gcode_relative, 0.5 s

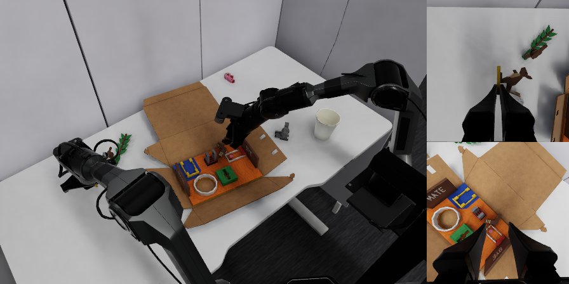R 380 -33 104, 50 20 -84, 54 -83 12, 43. L 496 356 76, 36 -7 -93, -6 -100 5, 5. Camera -128 424 879, 51 -40 -76, -62 -79 0

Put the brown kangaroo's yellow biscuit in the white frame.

T1 G91 G1 X-10.9 Y3.3 Z23.3 A-7.5 B-12.9 C23.4 S42.8
T2 G91 G1 X-43.7 Y-97.1 Z26.9 A-6.0 B-3.8 C-14.3 S0.0
